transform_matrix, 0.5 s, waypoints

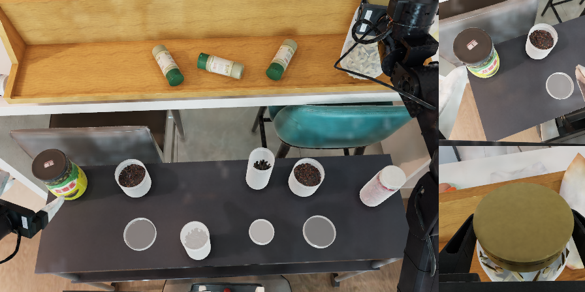R 561 -291 275, 95 -17 -26, -18 -98 2, 86. L 226 366 138, 78 -23 -57, -29 -96 0, 99. Camera 6 15 776, 45 1 -89, 2 -100 -1
right matrix: 0.261 -0.176 0.949 0.561 -0.031 -0.984 -0.174 -0.291 0.965 0.016 -0.263 0.275; gripper: 0.086
left matrix: 0.550 -0.288 0.784 0.226 -0.168 -0.957 -0.235 0.366 0.818 -0.003 -0.575 0.138; gripper: 0.099

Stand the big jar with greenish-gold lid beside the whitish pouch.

right matrix: 0.203 -0.230 0.952 0.575 -0.053 -0.973 -0.224 -0.301 0.978 -0.005 -0.209 0.263; gripper: 0.045
left matrix: 0.550 -0.289 0.783 0.226 -0.168 -0.957 -0.235 0.366 0.818 -0.002 -0.575 0.138; gripper: 0.100
